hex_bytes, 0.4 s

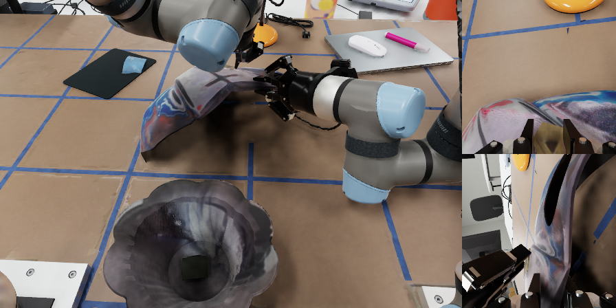R 61 394 572, -61 34 71, 13 93 -34, 22. L -7 388 654, -10 85 52, 98 16 -8, 30. Camera 481, -1 73 68, 100 1 0

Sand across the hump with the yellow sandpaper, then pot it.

800800800800800800FF08188228178187D47F2FDE
